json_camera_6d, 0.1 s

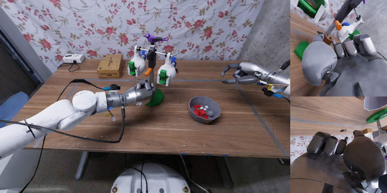R 377 -88 609, -65 31 69, -17 83 -53, 26, tips -40 -142 235, -39 -177 235, -13 -138 139, 5 -143 129, 24 -148 124. L 7 -62 597, 25 -74 62, 96 14 -23, 35, tips -58 146 225, -58 192 226, -25 148 130, -6 152 122, 13 163 111. Camera 538, -1 -69 -73
{"right": {"position": [0.377, -0.088, 0.609], "rotation": [0.737, 0.469, 0.487, -0.173, 0.827, -0.535], "gripper": 0.026, "thumb": [-0.040, -0.142, 0.235], "index": [-0.039, -0.177, 0.235], "middle": [-0.013, -0.138, 0.139], "ring": [0.005, -0.143, 0.129], "little": [0.024, -0.148, 0.124]}, "left": {"position": [0.007, -0.062, 0.597], "rotation": [-0.083, -0.655, -0.751, 0.964, 0.140, -0.228], "gripper": 0.035, "thumb": [-0.058, 0.146, 0.225], "index": [-0.058, 0.192, 0.226], "middle": [-0.025, 0.148, 0.130], "ring": [-0.006, 0.152, 0.122], "little": [0.013, 0.163, 0.111]}}

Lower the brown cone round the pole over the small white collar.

{"right": {"position": [0.377, -0.088, 0.609], "rotation": [0.737, 0.469, 0.486, -0.174, 0.827, -0.534], "gripper": 0.030, "thumb": [-0.040, -0.143, 0.235], "index": [-0.038, -0.176, 0.234], "middle": [-0.013, -0.138, 0.139], "ring": [0.005, -0.143, 0.129], "little": [0.024, -0.148, 0.124]}, "left": {"position": [0.010, -0.066, 0.602], "rotation": [-0.080, -0.656, -0.750, 0.963, 0.143, -0.228], "gripper": 0.000, "thumb": [-0.058, 0.145, 0.226], "index": [-0.058, 0.192, 0.226], "middle": [-0.025, 0.148, 0.130], "ring": [-0.006, 0.152, 0.122], "little": [0.012, 0.163, 0.111]}}
